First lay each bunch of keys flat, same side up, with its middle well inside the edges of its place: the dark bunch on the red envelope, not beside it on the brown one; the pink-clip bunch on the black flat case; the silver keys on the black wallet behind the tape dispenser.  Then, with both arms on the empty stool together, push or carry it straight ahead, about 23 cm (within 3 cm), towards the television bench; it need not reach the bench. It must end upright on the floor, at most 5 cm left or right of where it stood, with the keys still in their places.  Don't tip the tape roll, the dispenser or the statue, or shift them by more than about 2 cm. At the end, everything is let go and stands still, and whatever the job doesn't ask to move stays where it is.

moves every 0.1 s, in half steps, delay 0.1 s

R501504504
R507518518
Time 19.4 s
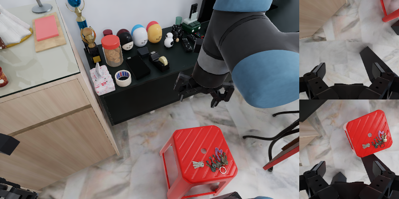C556 R538603317499600503597502476085 L429607258498600499597502475085

R519540537
R532564555
R542586567497502500500
R554606575
R567626574
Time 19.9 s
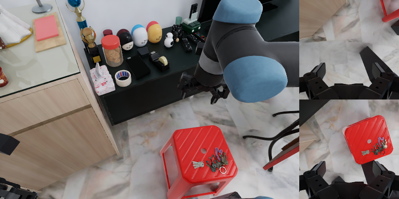C556 R544615328499600504597502476085 L429607258498600499597502475085

R580642571499502498500
R588654559
R596660544497504500500
R603666524
R605666504497504500500
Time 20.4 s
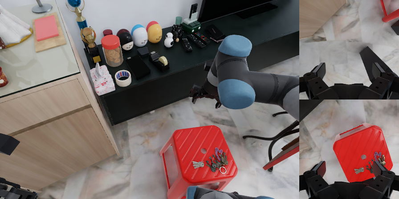C556 R563647342500600503597501474085 L429607258498600499597502475085

R600662484497504500500
R592654465
R583644446496504501500
R571630433
R559614425
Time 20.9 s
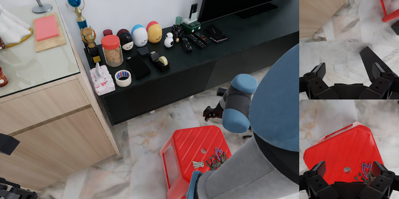C556 R585681338500600502596500471085 L429607258498600499597502475085

R545598421497502500500
R533580419
R522564422496504501500
R515550429
R508538440
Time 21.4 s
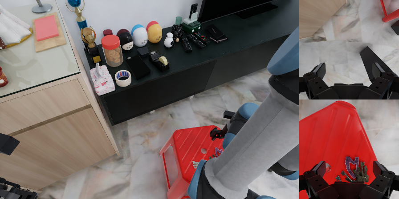C556 R594700321501600501595500469085 L429607258498600499597502475085

R504528449
R498518462
R496510474
R495504486
R498502491
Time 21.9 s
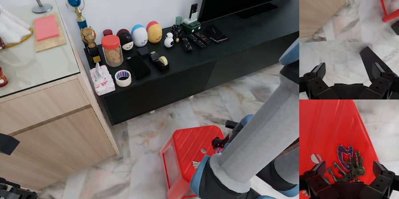C556 R595705313501600500595500469085 L429607258498600499597502475085

R498502494
R498502494
R496502495
R496502495
R496502495
R496502495
R496502495
R497502497
R497502497
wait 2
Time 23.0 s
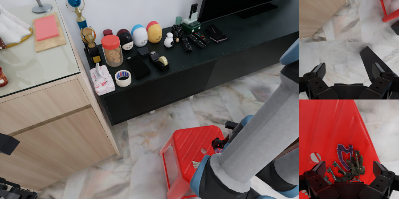C556 R595705312500600500595500469085 L429607258498600499597502475085

hold
hold
R501510504500502500486
R502522509500502500486
R505530512500500500487
R505530512
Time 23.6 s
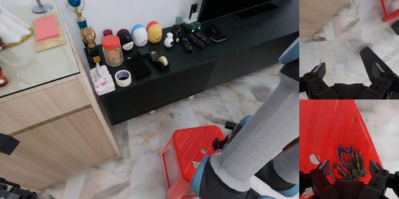C556 R595708313500600500595500468071 L429607258498600499597502475085

R505526512
R502526509
R501526504
R501522502
R501516502
